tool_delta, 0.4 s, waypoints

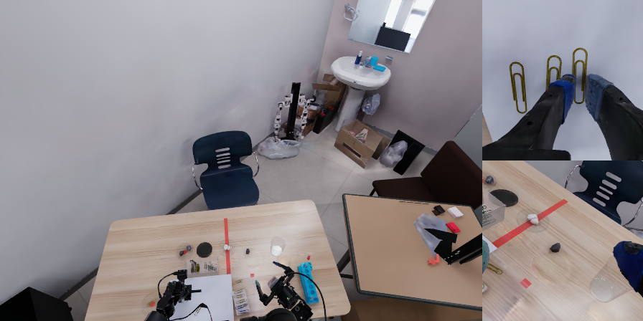R 68 1056 328, -58 24 78, 72 -29 63, 94. L -295 1268 296, 1 99 13, 100 -2 7, 8. Camera 1281, -2 74 67, 100 3 0

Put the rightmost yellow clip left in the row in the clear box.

L531515445501504496495
